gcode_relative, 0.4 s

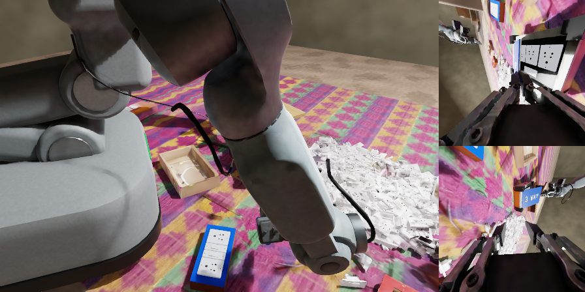R 344 -326 170, 37 77 -51, 4 54 84, 44. L 444 90 131, -7 -86 -50, 5 50 -87, 4. Camera -5 -793 663, 28 81 -51, 95 -32 0

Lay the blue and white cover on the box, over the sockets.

T2 G91 G1 X-2.5 Y1.1 Z-0.1 A0.0 B0.0 C0.0 S0.0
